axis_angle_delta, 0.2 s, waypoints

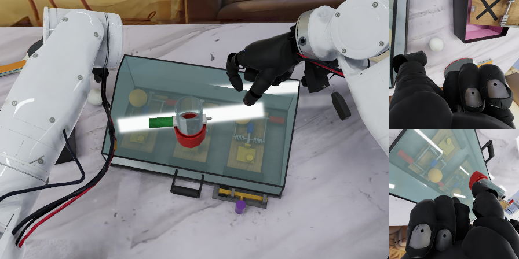R 519 -71 169, -50 35 -79, -87 -22 45, 37, tips -60 -107 191, -49 -154 203, -50 -116 104, -25 -109 113, -14 -107 107. L 602 258 131, 1 -1 -100, 66 75 0, 56, tips -35 103 213, -20 165 217, -23 116 122, -2 109 119, 11 106 111. Camera 158 -5 698, 47 4 -88, 2 -100 -4

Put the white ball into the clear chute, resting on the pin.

right position: 0.1 -0.1 0.0; rotation: -0.80 -0.28 -0.53 0.1; gripper: 4.0; thumb: 0.2 -0.1 0.0; index: 0.1 0.1 0.0; middle: 0.0 0.0 0.0; ring: 0.0 0.0 0.0
left position: 0.1 0.5 -2.9; rotation: 0.18 0.37 0.91 0.7; gripper: 5.9; thumb: 0.0 0.0 0.0; index: 0.0 0.0 0.0; little: 0.0 0.0 0.0
